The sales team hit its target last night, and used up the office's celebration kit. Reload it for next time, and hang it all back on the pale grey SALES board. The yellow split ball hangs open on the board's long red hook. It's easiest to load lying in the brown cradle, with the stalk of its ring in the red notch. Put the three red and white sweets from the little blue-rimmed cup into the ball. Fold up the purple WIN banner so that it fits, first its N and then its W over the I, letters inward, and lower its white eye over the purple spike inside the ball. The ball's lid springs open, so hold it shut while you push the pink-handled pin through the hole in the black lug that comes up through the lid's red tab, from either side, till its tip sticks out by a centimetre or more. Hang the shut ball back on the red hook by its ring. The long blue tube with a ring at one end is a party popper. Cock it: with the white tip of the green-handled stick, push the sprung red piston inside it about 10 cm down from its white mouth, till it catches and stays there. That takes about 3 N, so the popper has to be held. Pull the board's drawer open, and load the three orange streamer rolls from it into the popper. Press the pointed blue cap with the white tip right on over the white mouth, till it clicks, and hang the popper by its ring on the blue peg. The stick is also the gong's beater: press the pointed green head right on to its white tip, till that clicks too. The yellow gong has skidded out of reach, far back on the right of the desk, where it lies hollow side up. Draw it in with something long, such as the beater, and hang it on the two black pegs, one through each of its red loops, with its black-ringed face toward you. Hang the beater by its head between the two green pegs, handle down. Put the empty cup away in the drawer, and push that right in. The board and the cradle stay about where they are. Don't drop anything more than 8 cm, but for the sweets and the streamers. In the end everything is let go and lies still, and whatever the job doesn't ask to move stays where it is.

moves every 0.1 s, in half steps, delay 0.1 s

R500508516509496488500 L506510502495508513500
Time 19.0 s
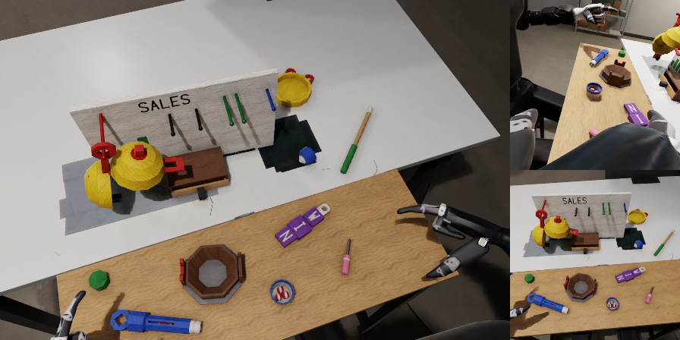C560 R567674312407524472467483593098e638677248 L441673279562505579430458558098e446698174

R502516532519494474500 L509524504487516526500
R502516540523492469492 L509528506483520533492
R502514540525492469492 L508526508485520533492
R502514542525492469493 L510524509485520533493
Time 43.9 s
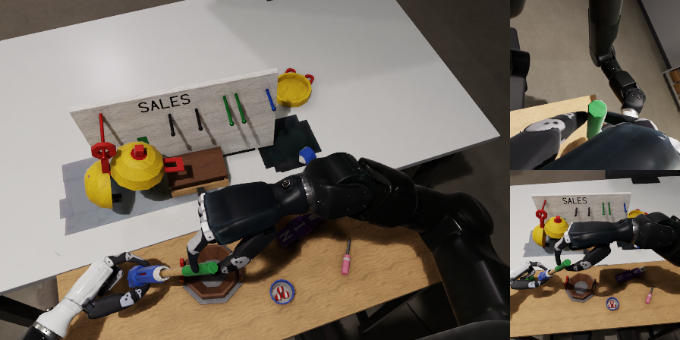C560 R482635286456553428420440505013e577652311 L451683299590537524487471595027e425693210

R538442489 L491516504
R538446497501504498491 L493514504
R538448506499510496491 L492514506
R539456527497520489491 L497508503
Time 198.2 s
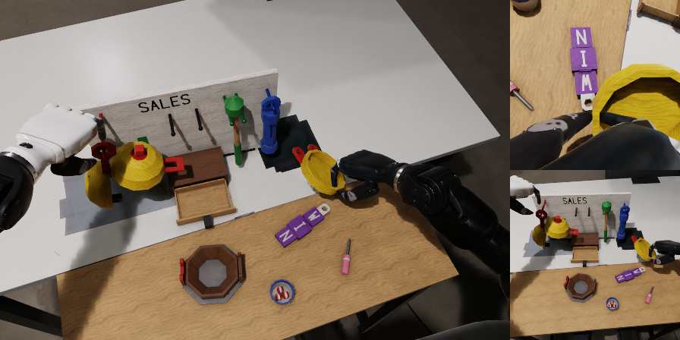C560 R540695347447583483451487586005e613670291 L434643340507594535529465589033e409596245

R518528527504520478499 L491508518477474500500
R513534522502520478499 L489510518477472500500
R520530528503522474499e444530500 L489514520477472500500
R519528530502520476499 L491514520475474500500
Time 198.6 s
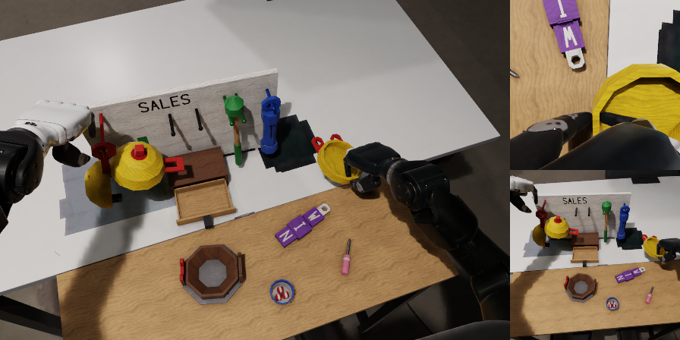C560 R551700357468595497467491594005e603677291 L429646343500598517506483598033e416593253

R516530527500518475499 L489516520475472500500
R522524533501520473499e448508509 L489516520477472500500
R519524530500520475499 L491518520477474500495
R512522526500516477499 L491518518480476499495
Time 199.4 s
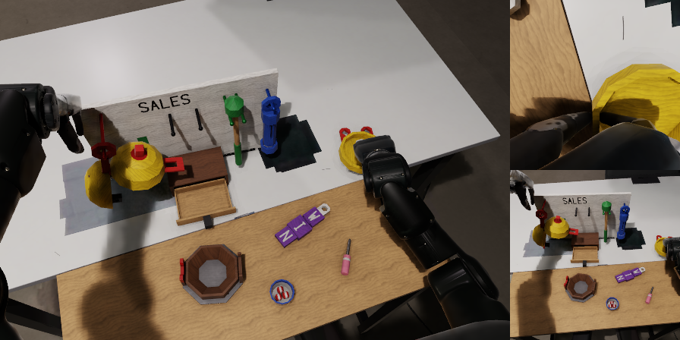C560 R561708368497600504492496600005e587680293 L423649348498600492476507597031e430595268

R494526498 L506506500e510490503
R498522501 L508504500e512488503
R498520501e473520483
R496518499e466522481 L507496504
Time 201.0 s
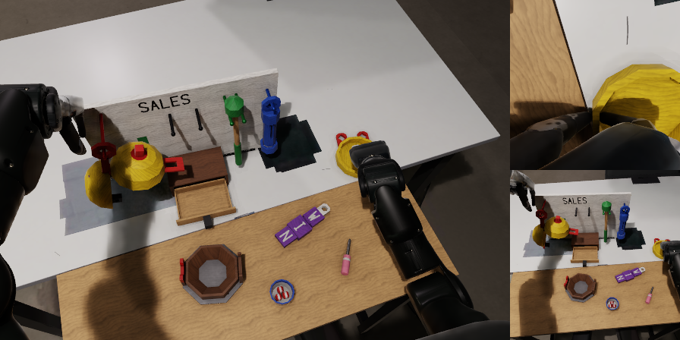C560 R561714368498600503491496599005e578686289 L424651348499600491476509597031e432595269

hold
L505508503502492501500
L511516507501486502500
L512514503498490501500
L510516501
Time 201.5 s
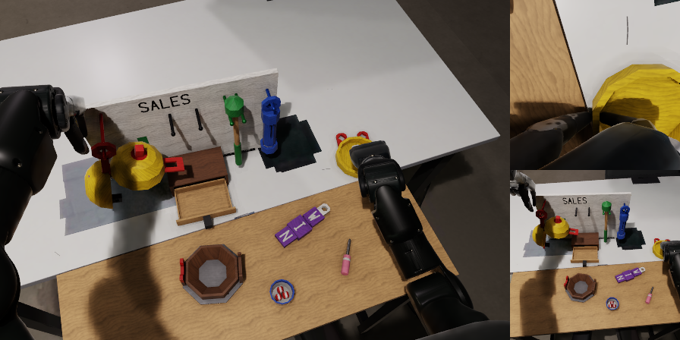C560 R561714368497600503491496599005e578686289 L425652349499600492471508595031e432595269

L502518499
L501518498
L501518498500498500495e510494503
L501518498500498500495e512492503
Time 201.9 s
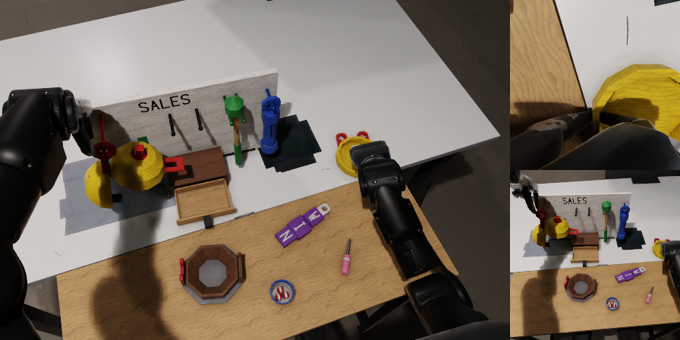C560 R561714368497600503491496599005e578686289 L426654349500600492470508595029e433595270

L499516498
L502508501
L502504499500500500476
L499502498500498500476
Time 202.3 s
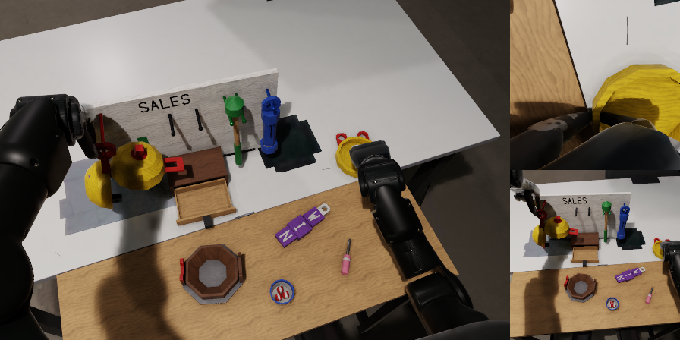C560 R561714368497600503491496599005e578686289 L427657349499600491470508595017e435595271

hold
hold
hold
hold
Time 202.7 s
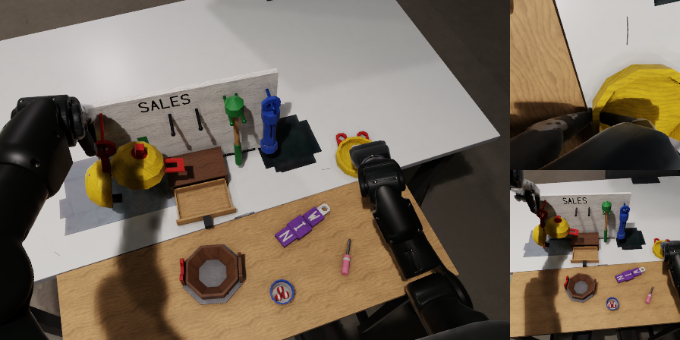C560 R561714368497600503491496599005e578686289 L427657349499600491470508595007e435595271

hold
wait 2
R501502498501502498529 L503492497
R501502498501502498529 L503484495
R498474499500500500516 L508484475
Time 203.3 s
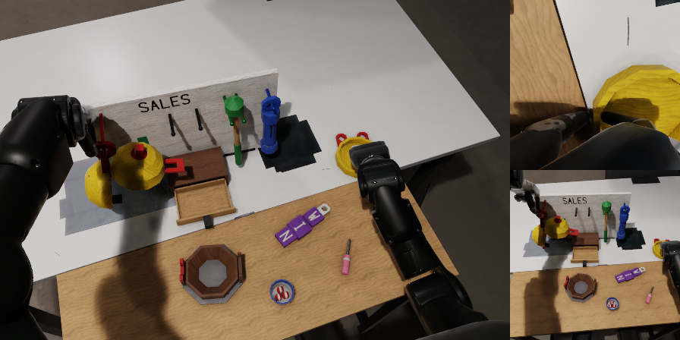C560 R560715368498600503491497599016e578686288 L427657348499600491470508595007e434594270

R501440504502500499505e477490510 L509486459
R495432503509494496506e475498502 L509486451e490448460
R480436499515488500506 L509488449e499444463
R472454487516478494507 L505490458503508488497
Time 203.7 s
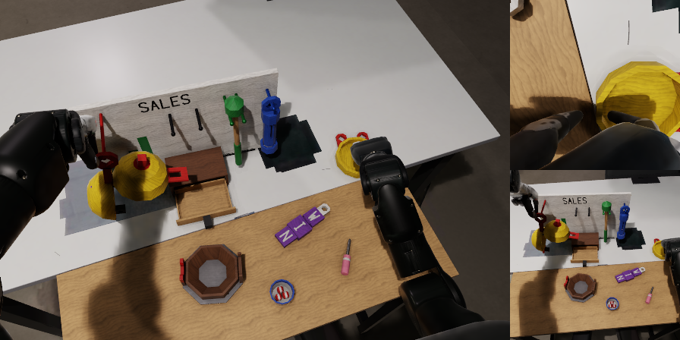C560 R560707367499600504487496599024e575686288 L429656340500600491469509595007e431588265

R473466483519472490507 L501488473509512473497
R473476476521470489508 L490490477513510466497
R475478477521470489507e512526468 L490498477512510464497
R474480475520470489508e514522471 L494504476508510463497
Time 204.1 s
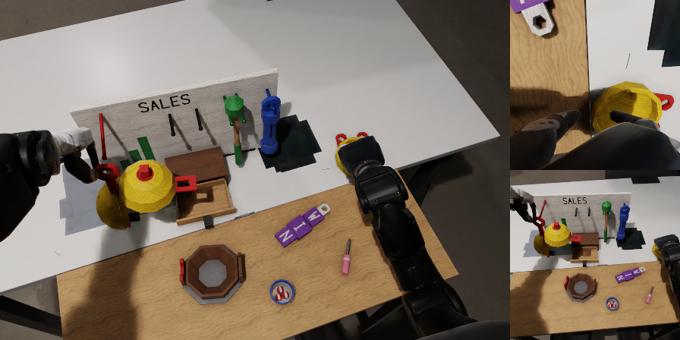C560 R553701363503598517467485593030e577690284 L431655335517598495479509597007e424586257

R470482472519470490507 L494506476505510464497e453528467
R469482469518468488508 L493506478503510464497
R473482468518468488507 L489508479503508466497
R473482468518468488508 L490508481503506464497
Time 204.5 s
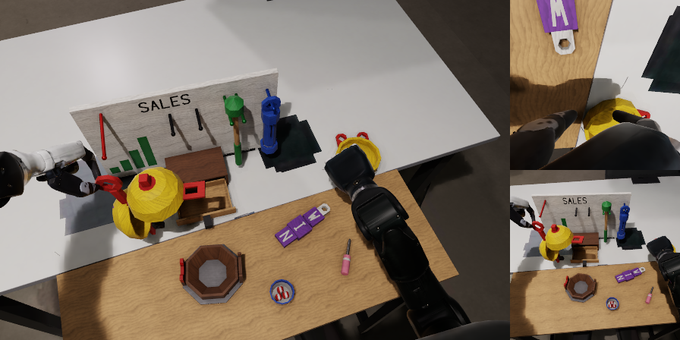C560 R545698357504595529445478580036e581693279 L432656330541591495490510599007e415592251

R474486466518468488507e557496496 L493510480499506463497
R474488466516466488508e565488505 L493516480499506463497
R481486468516466486507 L492518483499504463497e468570490
R481486468514468487508 L494522484499500463497e467574485
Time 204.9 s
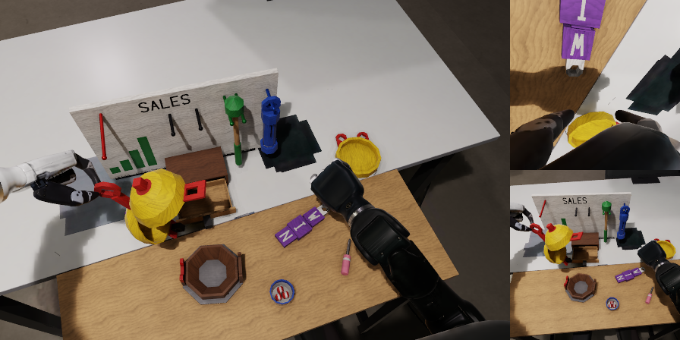C560 R538697350502592538428475564041e588694277 L433656327561579494497510599007e410599249

R475490462512466487507e556476515 L496524484500496461497
R473492460514466487509e561468520 L499528481499492463497
R482490464516466486507 L501530482499488465497
R480488464511466488508 L506530479500484467497e469558459
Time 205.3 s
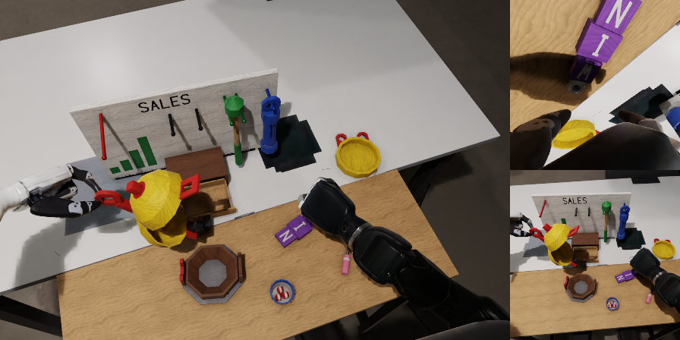C560 R531697340499589546411478540048e598690279 L434660324582558495498511599007e404612245

R478492459509464488507 L512532476502480469497e468558448
R476494457509464488509e545452534 L514536469501474471497
R479496455507464487508e545442543 L516540461501472473497
R485492461510464484509 L520538456502470478497
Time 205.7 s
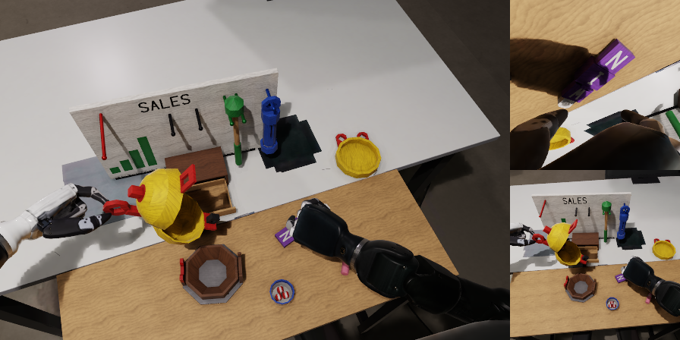C560 R524698329492588547402484514054e605685281 L437665320591539510484510598007e398621236

R485492461510466486507 L524534455503468480497e477536430
R481496454505464487508 L530530448505468483497e479540430
R482498450504464486507e518442544 L532536442504466485497
R483496452504464486508e514432551 L533542436501466488497
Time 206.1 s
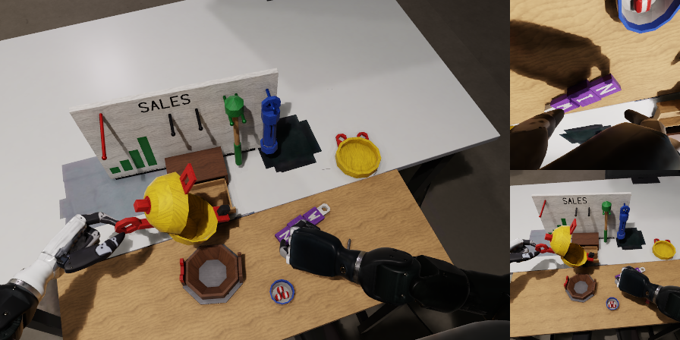C560 R520699319488588546401493489061e608679286 L443670313590527534462509592007e395627225

R486492457505464487507 L537538435503466490496
R492488481506480493505 L542532434503468488496e497560462
R499490498504494499500e504460526 L546534433503468488496e502578468
R500492506e506458526 L544538435501468490496
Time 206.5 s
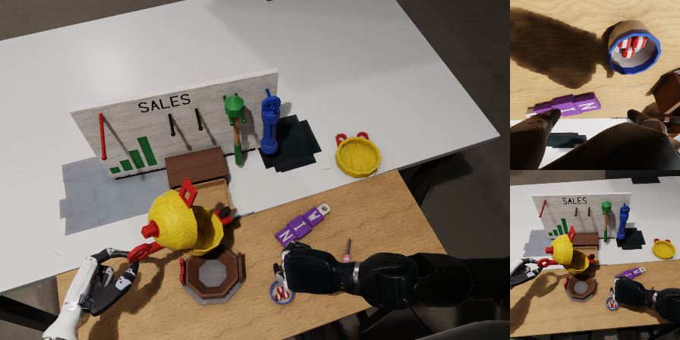C560 R517700311486589544404499471066e609671293 L448676302579520558440508579007e394635218

R504488509507498498500 L544538441498474491496
R502488509 L539528454500482494496
R500490506 L527516474500492494496e514560479
R501494504e501468519 L522512481499492496496e516562471
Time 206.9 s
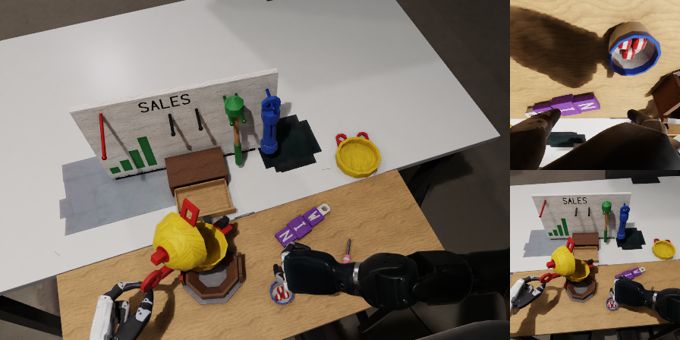C560 R518700311486588545405500469066e610666295 L454681293568518571427510567007e396649216

R501496504e503464521 L516508479501488496496
R503496505 L518512478501490496496
L517510482501492496496
L512508485502490494496e533570451
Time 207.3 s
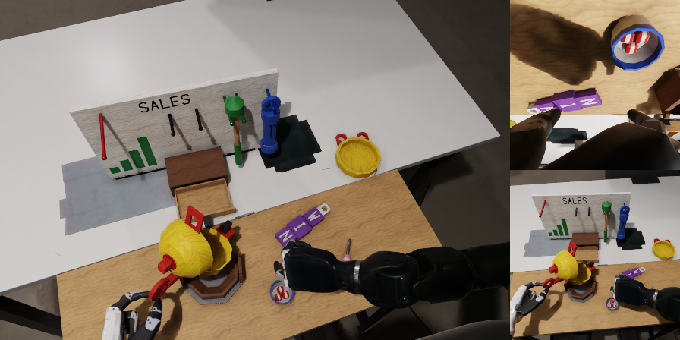C560 R518699312486588546405501470066e610663298 L457683290563518575423510563007e399660209

L510508484502490494496
Re499480510 L510508484501492496496
Re499480512 L510506486503492497496
L506502491503494497496
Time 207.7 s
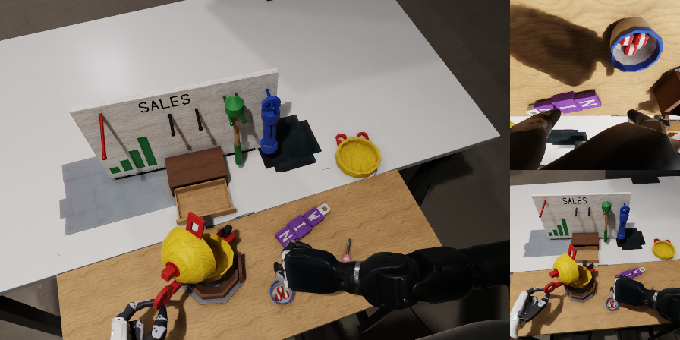C560 R518699311486588546405500470066e610662298 L459685287559517579420511559007e405671202

L503502495
Le509512490
L499494502e508510494
L501494502
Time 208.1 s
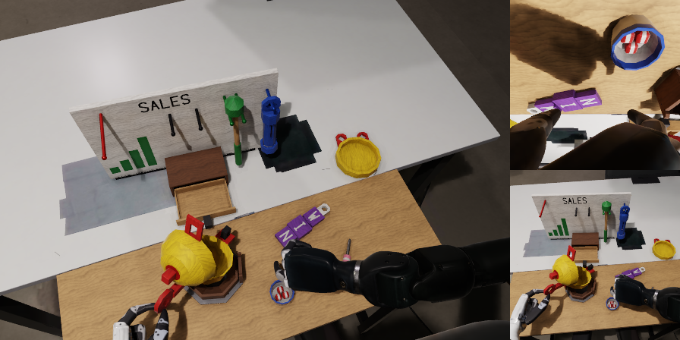C560 R518699312486588546405501470066e610660299 L459685286558517580418511557007e407674199

L504494501
L502496501
hold
hold
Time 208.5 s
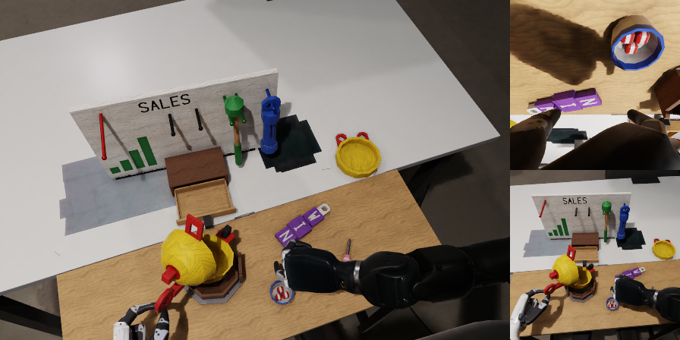C560 R518699312486588546405501470066e610660299 L459685286558516580419511557007e408675199

hold
hold
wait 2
L501520498504500501496
L503542495506500500496
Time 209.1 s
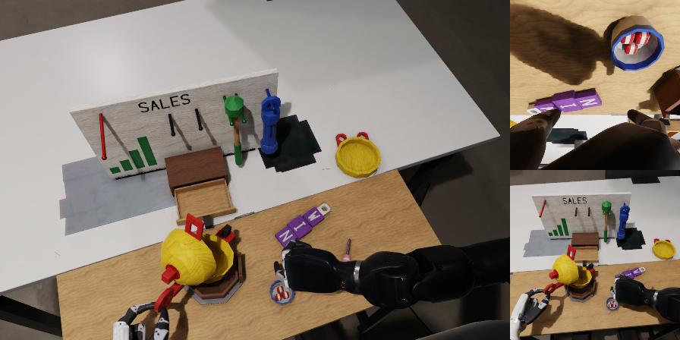C560 R518699312486588546405501470066e610660299 L459684286558515580419510557007e408675198

L505558489502500499496
L505554489501500498496e534534455
L503542490e536532458
L496534491500496494496
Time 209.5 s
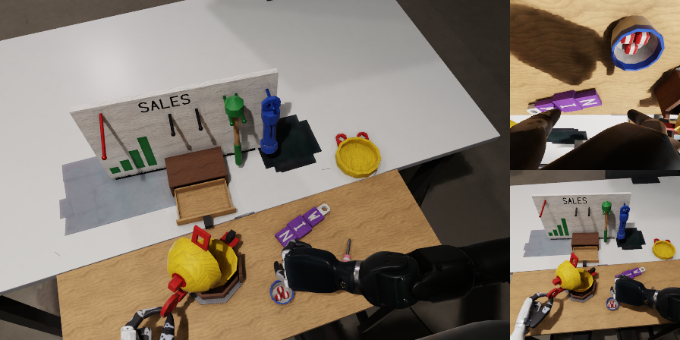C560 R518699312486588546405501470066e610660299 L460693285559512580419506559007e412680193

L497528495502496494496
L499520498
L501512498e519514482
L501510498502500499496e520514478
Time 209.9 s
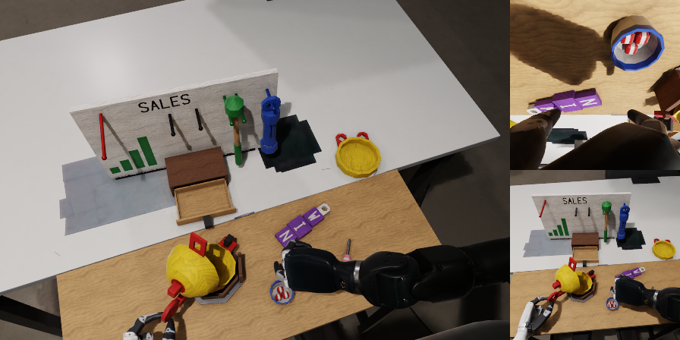C560 R518699312486588546405501470066e610660299 L460697284558510581419508558007e416683189

L499516498
L499520498
L498516499501500496496
L500510500e513508489
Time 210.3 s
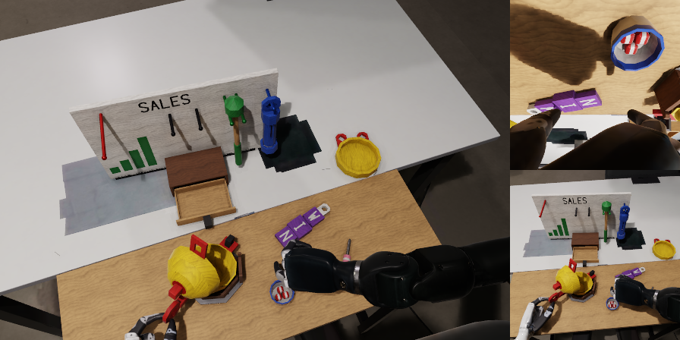C560 R518699312486588546405501470066e610660299 L460699284558508581419507558007e419685187

L501508498e511506490
L499506498
L501504498
L501504498
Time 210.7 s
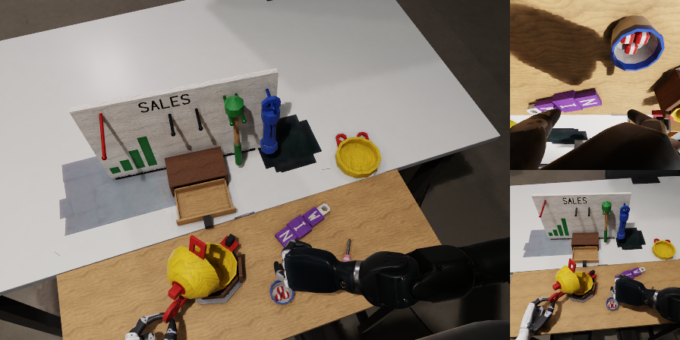C560 R518699312486588546405501470066e610660299 L460700284558507581419508558007e420686186

L499506498
L499504498
L501504498
hold
L500502500500500500526
L500502500500500500526
L500502500500500500515
L500498500500500500505
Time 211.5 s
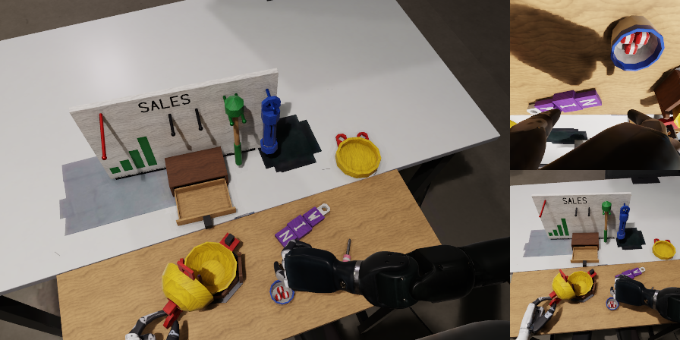C560 R518699312486588546405501470066e610660299 L460700284558507581419508558022e420686185

hold
hold
hold
L486486482
L472474464
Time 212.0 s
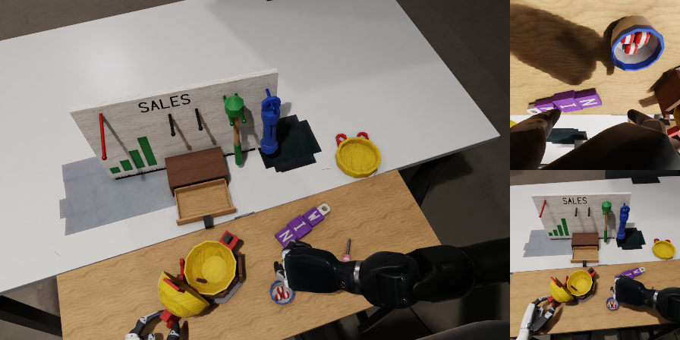C560 R518699312486588546405501470066e610660299 L460700284558507581419508558022e419685185

L474456466506508510500
L483444479512514518500
L496432493519520523500e466456495
L502428501520522526500e466458504
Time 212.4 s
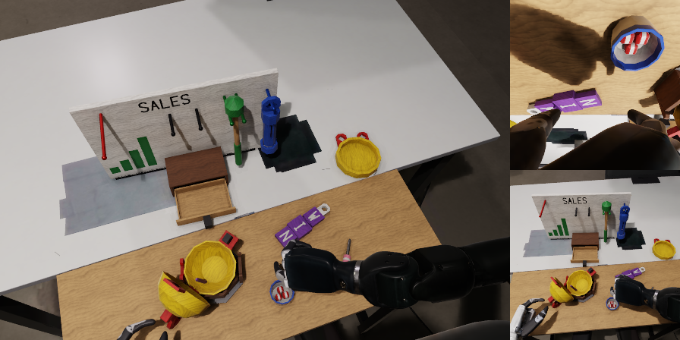C560 R518699312486588546405501470067e610660299 L457692279563507577423499563022e413677181

L501432504522520526500
L503436505522522528500
L503442505522522528500
L503446505523520529500
